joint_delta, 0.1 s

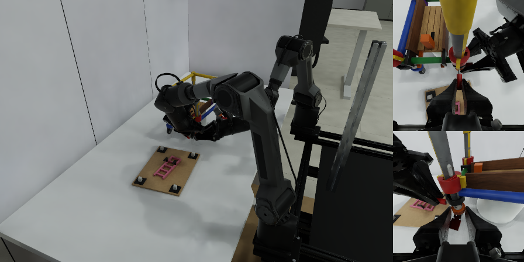R joints 68 118 -52 64 -54 -17, 315 30 57, 90 26 -36, 21 -96 -17, 30. L joints -19 107 -77 -35 60 95, 332 81 83, -6 -52 -85, -99 11 1, 11. Camera -31 842 643, 34 -77 -55, -91 -41 0

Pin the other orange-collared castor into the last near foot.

R500500500500500500490 L498505496497501502489
